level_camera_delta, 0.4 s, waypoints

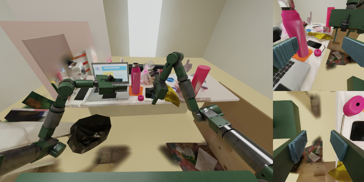R 116 424 459, -21 98 0, 2 0 100, 46. L -87 321 499, 87 26 42, 43 0 -90, 86. Base. Head 0 38. Camera 515, 0 60 80, 100 -1 0

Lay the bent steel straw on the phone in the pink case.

R500500500500500500499 B521500500 E500500
